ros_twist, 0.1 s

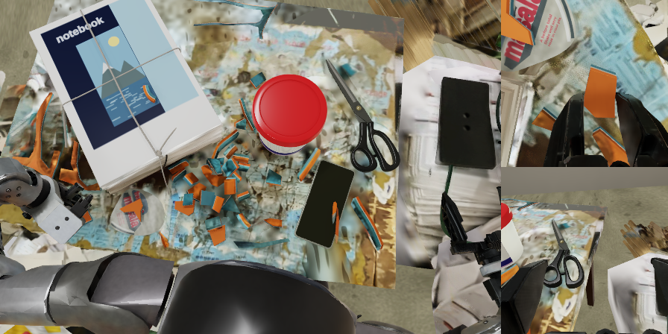R 237 -279 174, 89 35 -27, 36 -93 -5, 81. L 64 351 31, -11 -23 -97, -87 50 -2, 23. Camera 63 20 704, 24 6 -97, 26 -97 0

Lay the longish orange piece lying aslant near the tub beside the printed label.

right_twist: {linear: {x: 0.000, y: 0.000, z: 0.000}, angular: {x: 0.00, y: 0.00, z: 0.00}}
right_gripper: {position: 0.081}
left_twist: {linear: {x: -0.009, y: 0.001, z: -0.021}, angular: {x: 0.00, y: 0.00, z: 0.00}}
left_gripper: {position: 0.011}
